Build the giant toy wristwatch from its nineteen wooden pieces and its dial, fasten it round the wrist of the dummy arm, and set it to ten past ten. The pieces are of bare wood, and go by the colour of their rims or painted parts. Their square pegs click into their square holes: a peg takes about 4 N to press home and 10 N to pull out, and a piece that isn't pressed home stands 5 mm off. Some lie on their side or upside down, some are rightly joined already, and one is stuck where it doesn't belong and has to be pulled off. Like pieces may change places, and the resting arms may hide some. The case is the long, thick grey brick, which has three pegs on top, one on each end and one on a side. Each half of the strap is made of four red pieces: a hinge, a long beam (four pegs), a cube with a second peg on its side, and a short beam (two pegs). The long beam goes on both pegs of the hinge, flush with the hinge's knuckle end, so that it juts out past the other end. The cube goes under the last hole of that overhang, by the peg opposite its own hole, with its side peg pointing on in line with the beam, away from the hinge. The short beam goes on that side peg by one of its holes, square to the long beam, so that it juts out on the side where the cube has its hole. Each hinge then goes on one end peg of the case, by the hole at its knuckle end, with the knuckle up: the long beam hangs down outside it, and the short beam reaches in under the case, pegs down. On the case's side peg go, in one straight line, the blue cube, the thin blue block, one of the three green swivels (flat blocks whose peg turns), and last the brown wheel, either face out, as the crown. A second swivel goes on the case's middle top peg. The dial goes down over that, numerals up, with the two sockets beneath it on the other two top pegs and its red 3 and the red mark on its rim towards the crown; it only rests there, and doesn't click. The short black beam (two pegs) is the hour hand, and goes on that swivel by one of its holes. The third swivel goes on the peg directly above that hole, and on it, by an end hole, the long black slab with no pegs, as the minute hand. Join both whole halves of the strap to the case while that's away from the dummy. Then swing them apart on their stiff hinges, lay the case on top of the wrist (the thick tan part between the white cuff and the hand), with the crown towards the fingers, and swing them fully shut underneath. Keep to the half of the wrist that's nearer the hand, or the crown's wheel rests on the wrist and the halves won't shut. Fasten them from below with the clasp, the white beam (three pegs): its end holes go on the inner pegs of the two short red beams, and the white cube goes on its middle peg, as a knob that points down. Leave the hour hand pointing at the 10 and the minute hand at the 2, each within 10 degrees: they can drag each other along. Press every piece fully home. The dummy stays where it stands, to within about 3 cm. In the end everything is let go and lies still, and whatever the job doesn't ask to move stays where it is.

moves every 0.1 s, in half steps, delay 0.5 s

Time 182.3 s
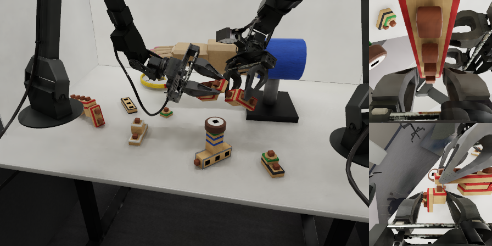C531 R535581415463567436448542574058 L524573416593523470463566435031

hold
hold
hold
hold
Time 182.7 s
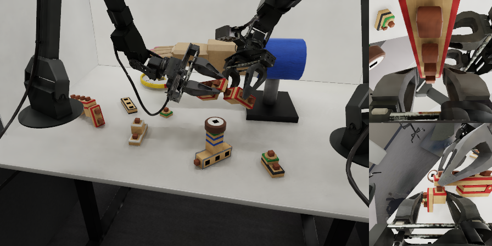C531 R534580416462567436447541574058 L524572416593522470463567435031

hold
R498496500
R496492501500498502490
R496490503499498504490
R496488501
R496492499
R496496499
R496496499
R498496498
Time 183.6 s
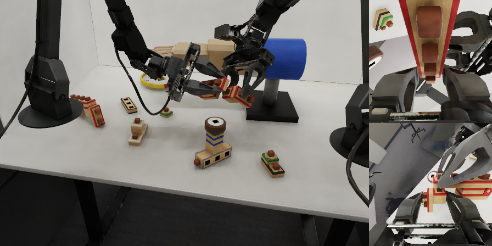C531 R534579416462566435445540573058 L525572416593522470463567436031

R498496500
hold
R498496498
R498496498
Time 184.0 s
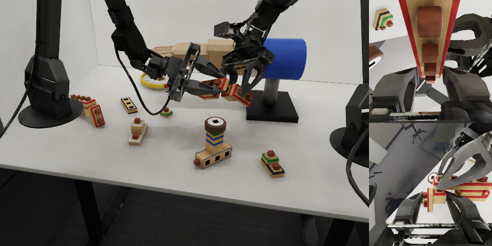C531 R533579416462566435444540573058 L525572416593522470463567436031

R498494500
R496494499
R495498497
R493498495
R491498498
R490496502
R494492501
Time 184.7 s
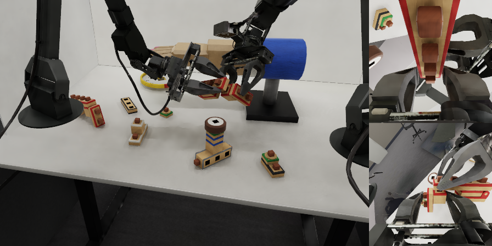C531 R533578416462566435445540573058 L525572416593522470464567436031

R496490501
R495492495
R494492491
R490496492
R493504493
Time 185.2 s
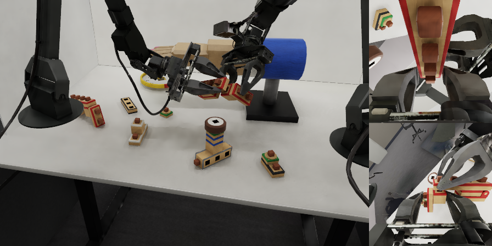C531 R533578416462566435445540573058 L525572416593522470464567436031

R495504495
R495502497
R497502495
R497502496
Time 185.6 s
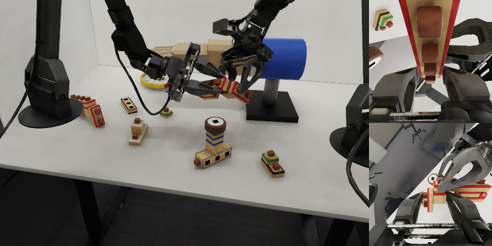C531 R532577416462567436444539573058 L525572416593522470463567436031

R495502497
R497502496
R497502496
R497502496
R497502496
R497502496
R497502496
R495500497
R497502496
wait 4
R493496497
R485490495498502500490 L500502502
R478486492498500502490 L503502504
R472482493501496506490 L503504504
R472480493503494505490 L503502505500498502490
R470478494504496501490 L503502505
R472478492502498502490 L503504505
R470478492501498504490 L503502505
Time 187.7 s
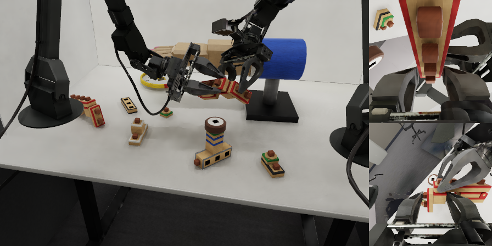C531 R531576415461565435446541574058 L525572416593522470463567436031

R470478494502496510490 L505502505
R470480494500496512490 L505502505
R470480494502496510490 L505502505
R470480494504494509490 L505502505
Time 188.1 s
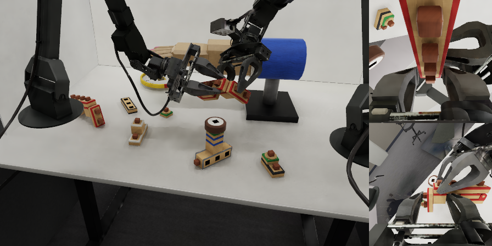C531 R531576415462566435447542574058 L524572416593522469463567435031

R479484496504496507490 L503500504
R485488499503496505490
R492492500503498505490 L503498504502500500490
R492492500503498505490
R494494501 L501498504
R498496500503498504490 L501496504
R502498502 L501496504
R505498503 L501496504
R507502505
R509504504 L502496502
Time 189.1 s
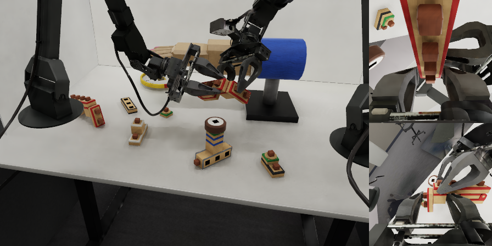C531 R531576415462566435447542574058 L524573416593522469463567435031

R507502505 L502496502
R509502502 L500496500
R509502504 L500496502
R509500504 L500496502
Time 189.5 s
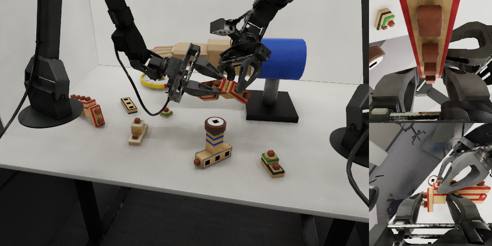C531 R531576415462566435447541574058 L524573416593522469463567435031

R507500503 L500494502
R509502504 L500496502
R509502502 L500496502
R509502502 L500496502
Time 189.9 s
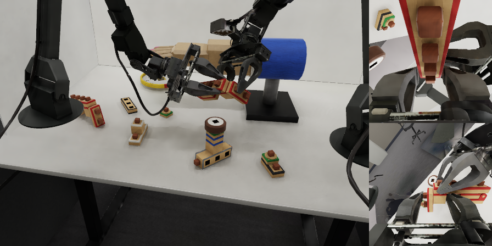C531 R531577415461566435446541574058 L524573416592523469462567436031

R507502503
R506502501
R505502503
R504502501
R504502501
R504502501
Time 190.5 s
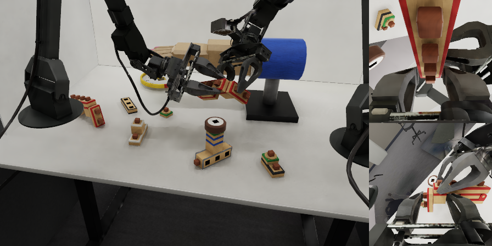C531 R531576415461565435445540573058 L525572416592523469462567436031

R504502501
hold
R504502501
R496496499 L502500500
R489492494500498502490 L501502504
R482488493 L503502504500500502490
R478486492501496504490 L503504504
R474484493499498506490 L505504505
R469482490498498509490 L503506505
R470482492500496508490 L504506507
R470484492502494510490 L504508507
R470484492503492505490 L504508507
R470484492505494503490 L504508507
R470482492502496502490 L503508505
R469484490500500500490 L503508505
R470484492501498504490 L503508505
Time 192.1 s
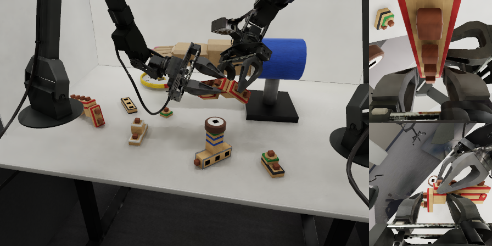C531 R531576415461565435445540573058 L525572416592522469462567436031

R470484492502494508490 L501508506
R478490494501496506490 L501506504
R485494495501496504490 L501504504
R489496496500498502490 L500502502
R493498497
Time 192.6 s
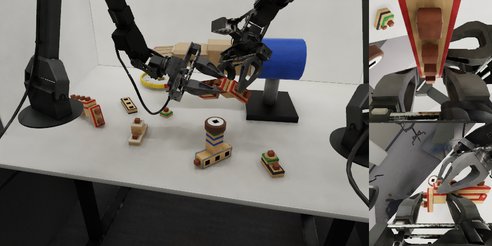C531 R531576415461565435446541574058 L525572416592522469462567436031

R496500501 L498502502
R500504500500500500490
R502506500 L498500500
R502506500
R504506499
R506510499
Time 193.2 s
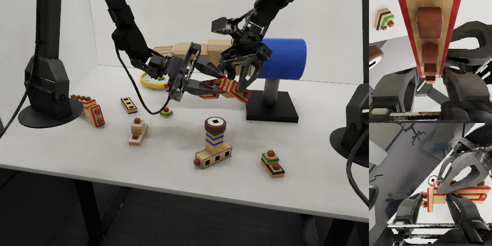C531 R531576415461565435446540574058 L525572416592523469462567436031

R506508501
R504508501
R504506501
R506506501
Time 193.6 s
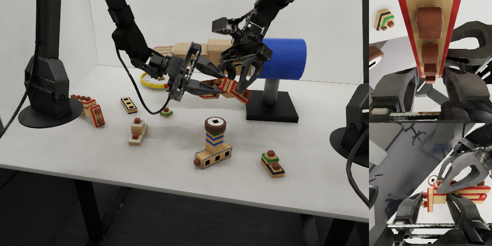C531 R531576415461565435445540574058 L525572416592523469462567436031

R506506501
R504508501
R506508499
R506508499
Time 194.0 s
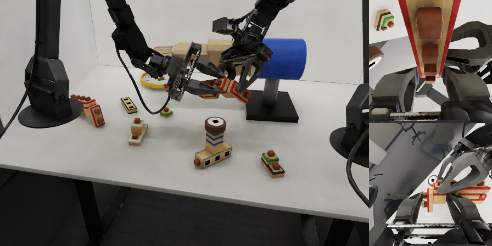C531 R531576415460565436445539574058 L525572416592523470462567436031

R506508501499500496514
R506508501499500496507
R506508501499500496506
L498506500
R493500497 L498510500
R494500499 L498508502
R502488508 L500508500
R510478518 L500508500
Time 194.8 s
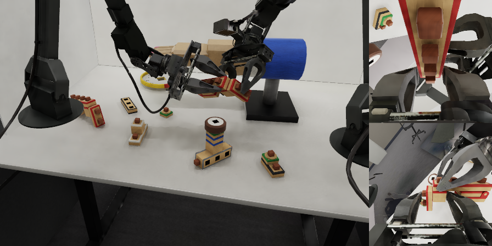C531 R533577416461566436446540574064 L525571416593522469463567436031

R529466521504506497500 L500506500
R544460517505512493500 L500504500
R561456498508518490500 L500506498
R573456477510522488500 L497508496
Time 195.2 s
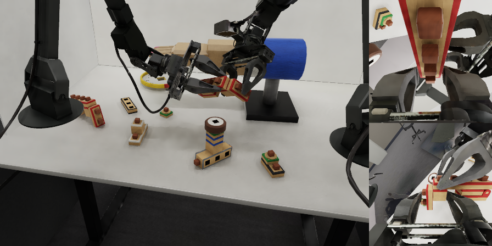C531 R533577415462566435446541573064 L525571416593523470463567436031

R576462462509526486500 L492524481498498500490
R570470455509526484500 L491538465495496503490
R568476451507524484500 L518522478486490513490
R568478451507524484500 L547500492478486521490
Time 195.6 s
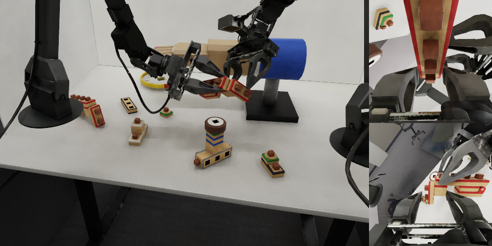C531 R539573417461567437451542576065 L525572416592523469462567436031

R570478451507524484500 L569488506474482524490
R570478451505526485500 L579478518478482523490
R562482455505524485500 L583484524480480522490
R555484460503522487500 L583492526480480522490
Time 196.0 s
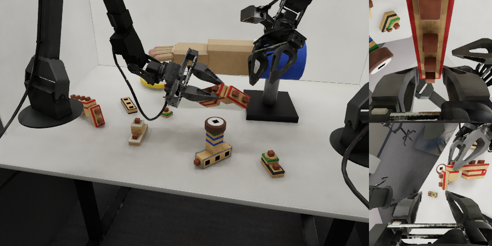C531 R551567409458573446467543584065 L524577413593525472462563432031

R541488471502514489500 L583500526478480523490
R528492478501510494500 L583508526478482523490
R514496489 L583522524478482523490
R507498494 L582534522477482525490
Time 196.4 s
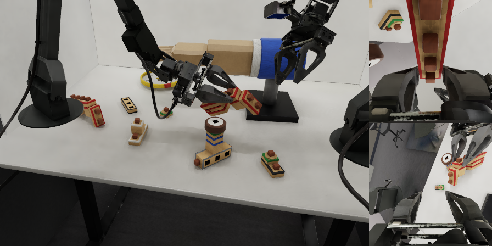C531 R563564401458579455484543589065 L535578415590537477462541417031

L584546520476482523490
L582552522478482523490
L562558516485488515490
L545558509494494509490
